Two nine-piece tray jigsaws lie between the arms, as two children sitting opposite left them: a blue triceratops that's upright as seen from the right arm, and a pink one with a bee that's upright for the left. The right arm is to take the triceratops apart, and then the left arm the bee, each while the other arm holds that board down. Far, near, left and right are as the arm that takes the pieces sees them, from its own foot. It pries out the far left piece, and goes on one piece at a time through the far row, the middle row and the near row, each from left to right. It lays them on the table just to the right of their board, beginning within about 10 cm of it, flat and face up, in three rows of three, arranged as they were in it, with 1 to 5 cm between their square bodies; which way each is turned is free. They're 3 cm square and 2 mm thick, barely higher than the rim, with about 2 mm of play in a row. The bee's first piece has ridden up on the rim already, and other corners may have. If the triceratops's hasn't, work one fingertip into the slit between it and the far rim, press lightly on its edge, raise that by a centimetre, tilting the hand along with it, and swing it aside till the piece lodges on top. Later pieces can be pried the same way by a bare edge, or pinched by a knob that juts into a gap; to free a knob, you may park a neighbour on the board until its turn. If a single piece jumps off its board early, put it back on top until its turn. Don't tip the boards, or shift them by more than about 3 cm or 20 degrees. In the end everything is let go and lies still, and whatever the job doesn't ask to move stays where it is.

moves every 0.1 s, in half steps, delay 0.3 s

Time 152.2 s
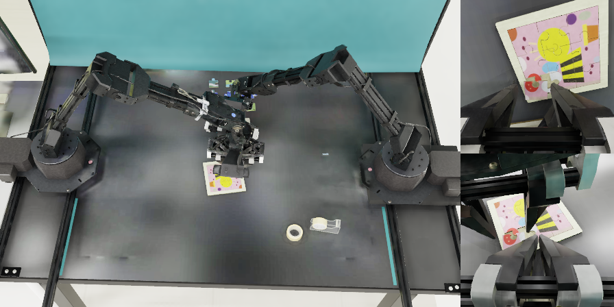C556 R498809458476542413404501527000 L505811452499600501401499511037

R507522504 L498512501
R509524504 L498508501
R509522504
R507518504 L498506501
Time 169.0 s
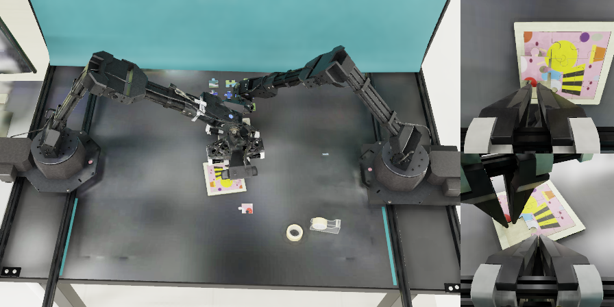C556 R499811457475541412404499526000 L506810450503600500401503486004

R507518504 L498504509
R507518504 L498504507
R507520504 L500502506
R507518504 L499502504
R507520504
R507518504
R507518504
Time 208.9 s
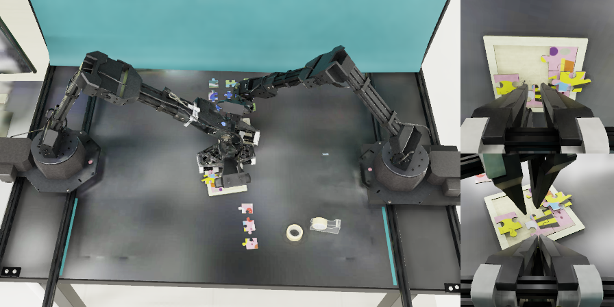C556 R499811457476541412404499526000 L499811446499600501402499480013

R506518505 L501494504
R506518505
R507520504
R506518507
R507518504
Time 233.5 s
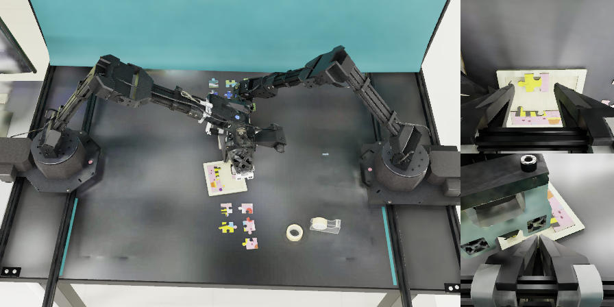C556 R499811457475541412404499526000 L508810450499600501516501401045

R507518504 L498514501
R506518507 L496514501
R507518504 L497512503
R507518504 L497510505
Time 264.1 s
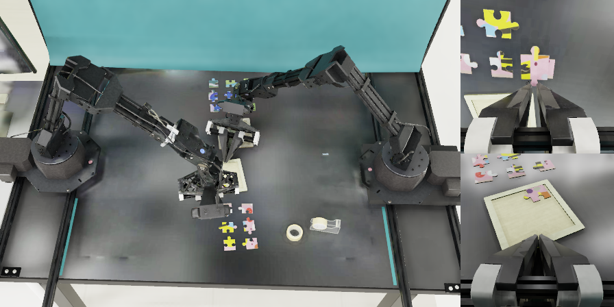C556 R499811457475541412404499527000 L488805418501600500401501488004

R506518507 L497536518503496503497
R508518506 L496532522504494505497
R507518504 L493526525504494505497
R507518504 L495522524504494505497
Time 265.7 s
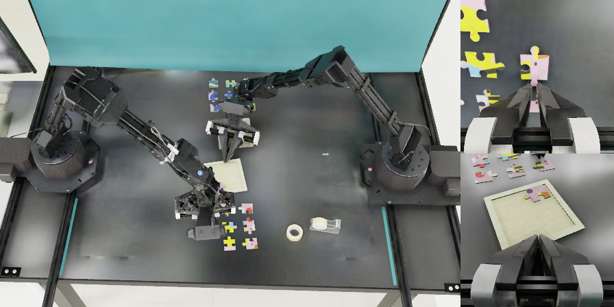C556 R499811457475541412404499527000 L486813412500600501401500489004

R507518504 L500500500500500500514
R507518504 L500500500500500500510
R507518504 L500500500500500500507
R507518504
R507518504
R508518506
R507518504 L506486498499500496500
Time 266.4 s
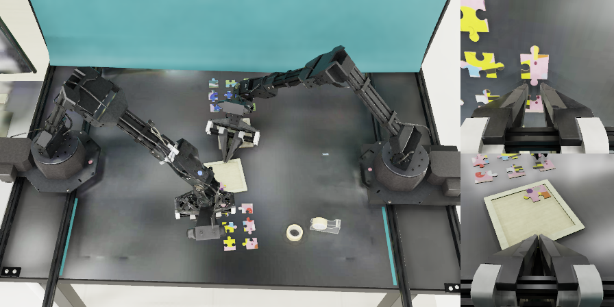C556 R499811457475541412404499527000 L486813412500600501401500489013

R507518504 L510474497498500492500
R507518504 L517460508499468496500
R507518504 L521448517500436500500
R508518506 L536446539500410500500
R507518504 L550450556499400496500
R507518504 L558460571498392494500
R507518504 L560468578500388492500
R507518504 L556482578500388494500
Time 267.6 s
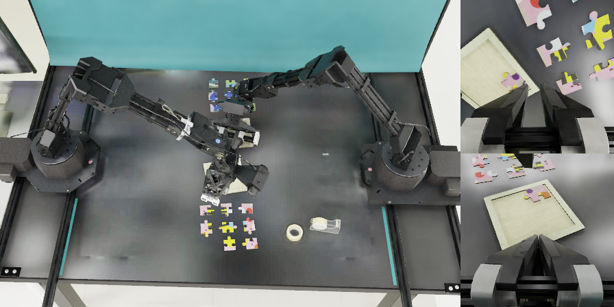C556 R499811457475541412404499527000 L496806429498600501461500408013

R508518506 L507518510501482496500
R507518504 L501514504
R507518504 L499506502
R506518505 L501502502
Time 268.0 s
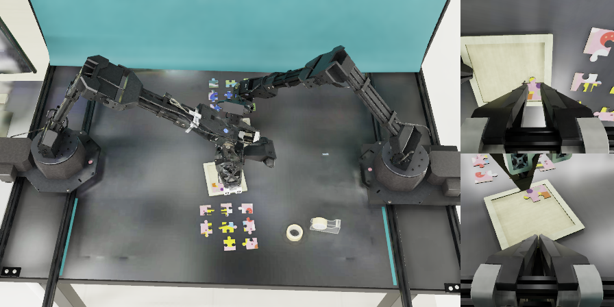C556 R499811457475541412404499527000 L501808439498600501516501401013

R507518504
R507518504
R507518504
R507518504
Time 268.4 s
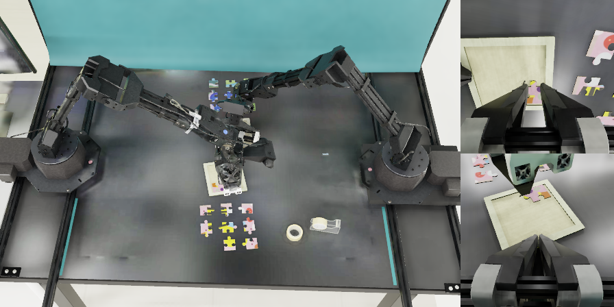C556 R499811457475541412404499527000 L500810439499600501516501401013

R507518504
R506518505
R507518504
R507518504
R507518504
R507518504
R507518504 L499506502
R507518504 L497512505500498500500
R507520504505500494500 L495518504
R507518504 L495520504
R506518507 L494518502
R508518506 L496514501
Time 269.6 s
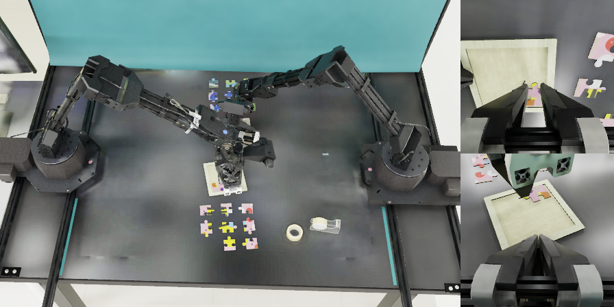C556 R499811457475541412404499527000 L501811439500600501516501401013

R508518506 L496510499
R507518504 L496508499
R508518506 L496506499
R506518507 L496506499
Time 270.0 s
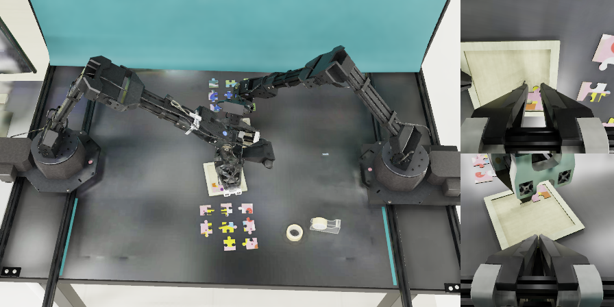C556 R499811457475541412404499527000 L501813440500600501516501401013

R506518505 L498506499
R508518506 L498506499
R507518504
R507518504
R508518506
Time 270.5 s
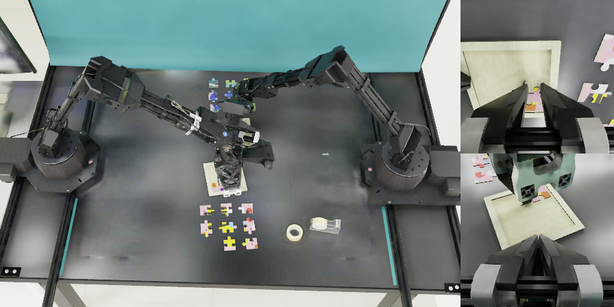C556 R499811457475541412404499527000 L500813440499600501517501401013

R508518506
R508518506
R506518505
R507518504
R508518506
R506518507 L497498497
R508518506 L496496495
R508518506 L496498495
R507520504 L494502495
R508518506 L496500495499500502487
R508518506 L497500497501500502487
R508518506 L496500499501500502495
R508518506
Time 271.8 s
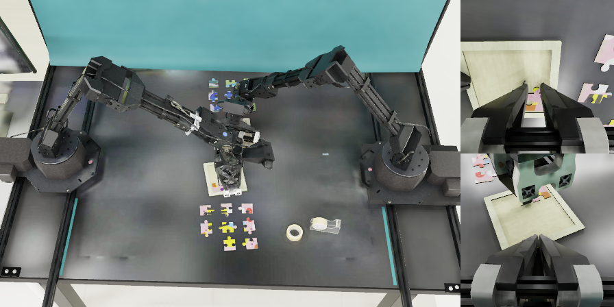C556 R499811457475541412404499527000 L500813440499600501517501401009

R507518504
R506518505
R508518506 L498498501
R507518504 L500494500499500498497
R506518507 L504488499
R507518504 L504486499
R508518506 L506480498499500496497
R508518506 L508474498498500494497
R508518506 L510474499500500492497
R506518505 L510474497500500492497
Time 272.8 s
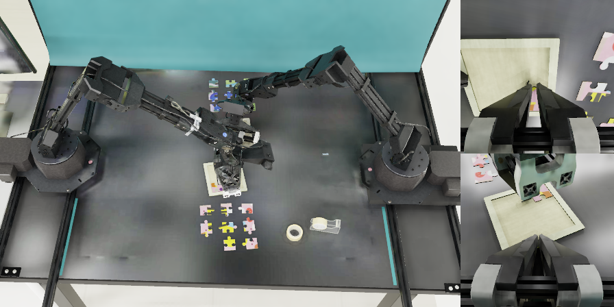C556 R499811457475541412404499527000 L500813439498600501517501402004

R507518504 L510476497498500492497
R508518506 L510474499498500492497
R508518506 L510476499498500494497
R508518506 L510476497498500494497
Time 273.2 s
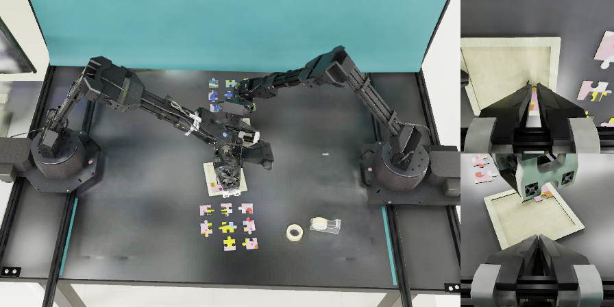C556 R499811457475541412404499527000 L499813439498600501517502402004

R508518506 L510480499500502494497
R508518506 L508486500
R506518507 L506492498
R507518504 L502496499
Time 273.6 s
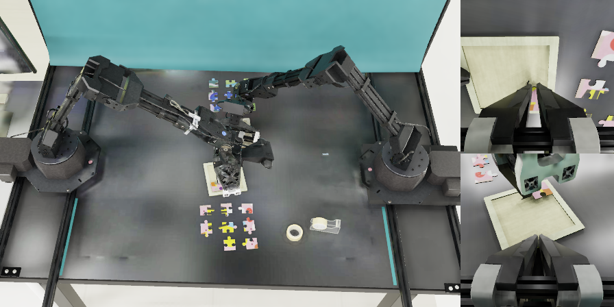C556 R499811457475541412404499527000 L500812439499600501518501402004

R507518504
R508518506
R507518504
R507520504
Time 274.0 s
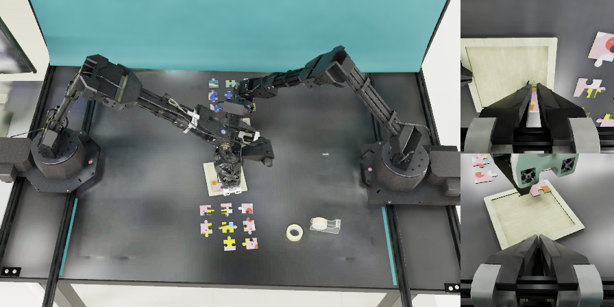C556 R499811457475541412404499527000 L500810439501600501517501402004

R508518506
R508518506 L496484472499502502497
R508518506 L494464443500506506497
R506518507 L486464385499510504497
R508520506 L481474341501510502497
R508518506 L476494315500512500497
R507518504 L473512312500514500497
R507518504 L474538353501512502497
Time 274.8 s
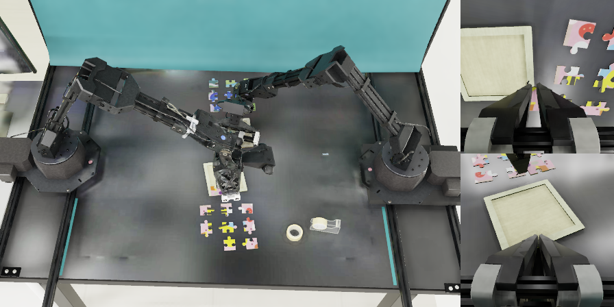C556 R499811457475541412404499527000 L499806429499600501514502401004

R507518504 L482550393501508504497
R508518506 L487552448
R508518506 L491550482
R508518506 L493542498
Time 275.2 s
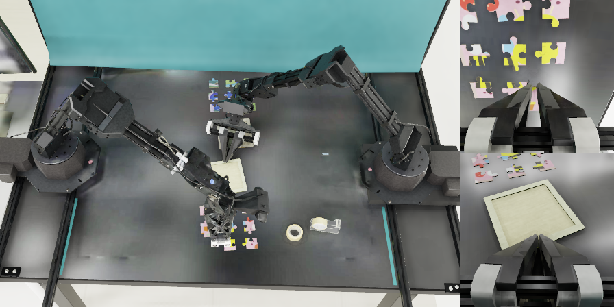C556 R499811457475541412404499527000 L495805399501600501505501400004

R508518506 L492540500
R508518506 L488536503502498508497
R507518504 L489530505502498506497
R507518504 L490524503502498506497
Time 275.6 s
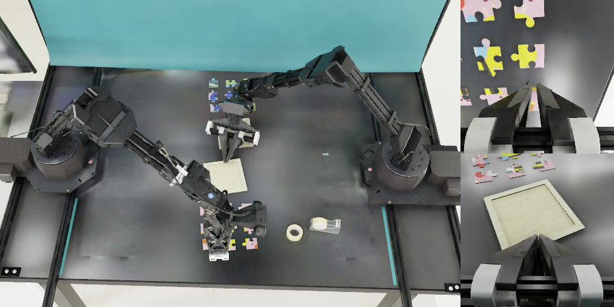C556 R499811457475541412404499527000 L495809394502600500504500400004

R506518507 L491524505504498505497
R508518506 L491524505504498505497
R506518507 L490524503504498505497
R508518506 L493518504
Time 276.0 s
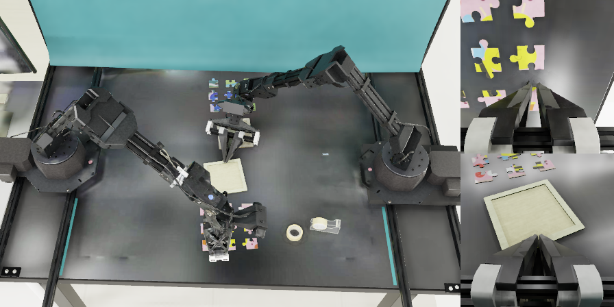C556 R499811457475541412404499527000 L495811394502600500505500400004

R508518506 L495510504
R508518506 L496506501
R506518507 L496504501
R508518506
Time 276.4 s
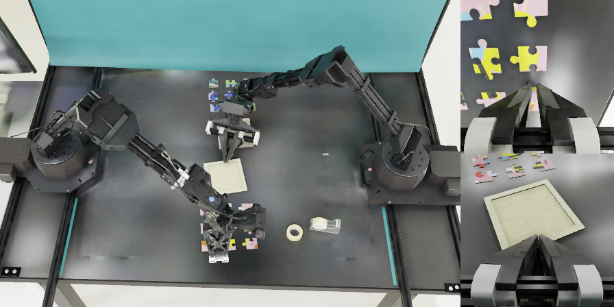C556 R499811457475541412404499527000 L494813394500600501505501400004

R508518506
R507518504
R508518506
R507518504
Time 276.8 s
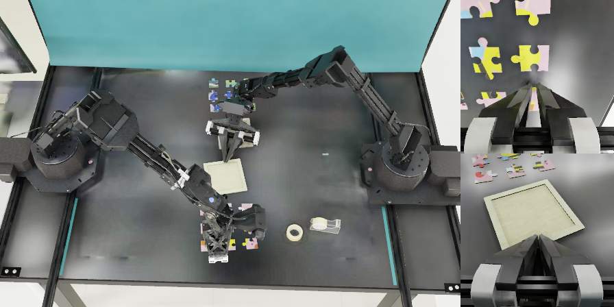C556 R499811457475541412404499527000 L494813395500600502506502400004

R508518506
R506518507
R503510503 L499500498500502500514
R498502501 L500500500500500500510
R498496499 L504486499498500499507
R496490501 L508472498496500495500
R496482501 L505452509492506486500
R494474502 L500430521488510479500
R494464502 L493402548484514465500
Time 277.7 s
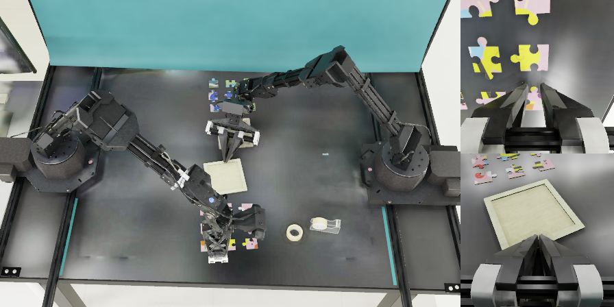C556 R499811457475541412404501527000 L493814395499600502506502400013

R492452502 L486390573481514457500
R499440511498528509514 L479384600483512449500
R505434517493554512512 L472384612485512442500
R519424538498586513509 L467394616490510436500
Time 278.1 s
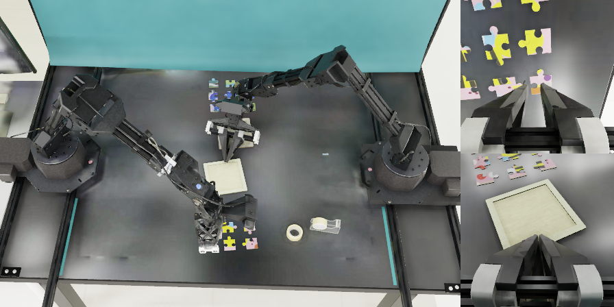C556 R499810457477543413404503527000 L491804398511599495497495400013

R532418561503608512500 L463404617494508435500
R544414575517620510500 L464426606499508440500
R554416578527624507500 L468442599503504445500
R561422582529618498500 L477472573507502458500
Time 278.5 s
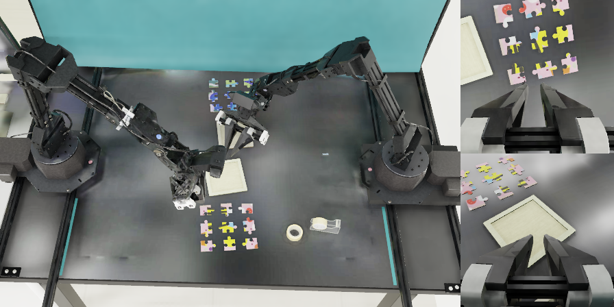C556 R501801459447539425418499558011 L485786416542589485486490401013

R567428581524610491500 L485492554508502469500
R568442578507598481500 L494502529506502484500
R565450575493590477500 L501502516502500493500
R557466569476578476500 L505500509
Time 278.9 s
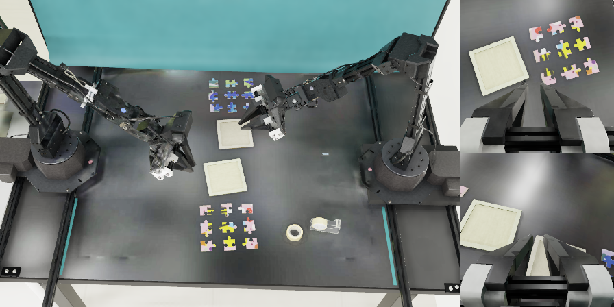C556 R510786473412545486476482595011 L479776431566573484480498402013

R551474560464568475500 L504502507
R530484547468550482500 L504500507
R510488526472528489500 L504500507
R504496522469522492500 L504500507
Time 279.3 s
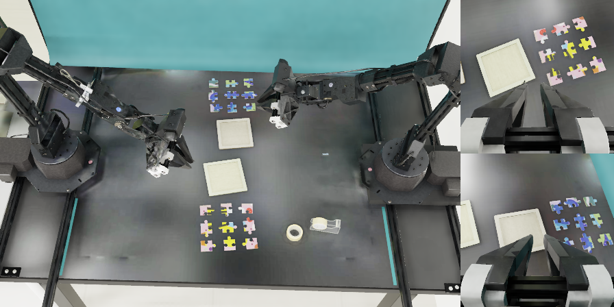C556 R522779485424558529525484596011 L478777433569571485478500402013

R499494517476518497500 L503502503
R496494516487512499500
R493496510
R493498510
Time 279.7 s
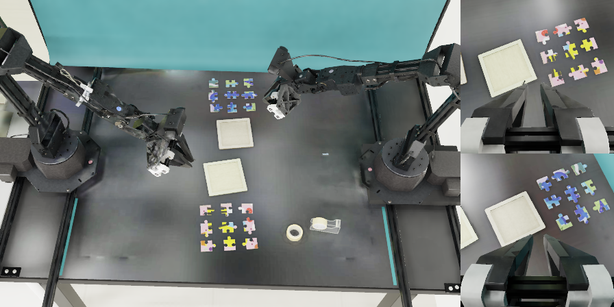C556 R525778489436570531541497591011 L478776434570570485479500402013

R491496511
R491496511
R494496508
R498498507
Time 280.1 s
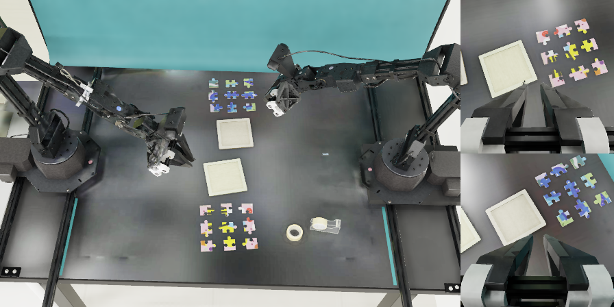C556 R526778489437572530543500590011 L479776434570570485479500402013

R499500504
hold
hold
hold
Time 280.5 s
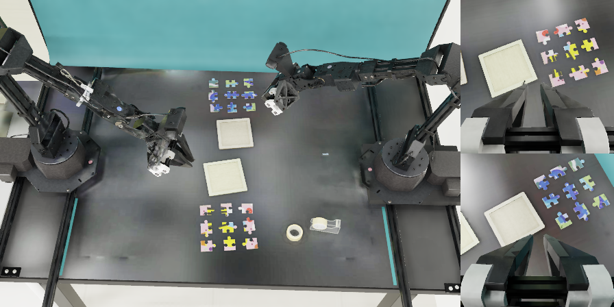C556 R525778490437571531544500590011 L479777434570570485479500402013

hold
hold
hold
hold
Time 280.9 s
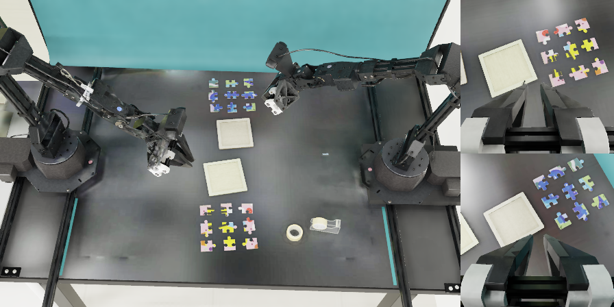C556 R525778490437571531544500590011 L479777434570570485479500402013

hold
hold
hold
hold
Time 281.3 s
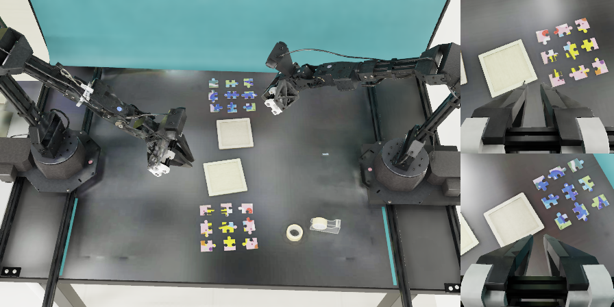C556 R525778490437571531544500590011 L479777434570570485479500402013

hold
hold
hold
hold
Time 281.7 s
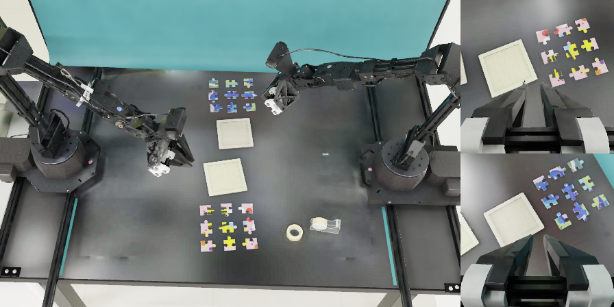C556 R525778490437571531544500590011 L479777434570570485479500402013

done
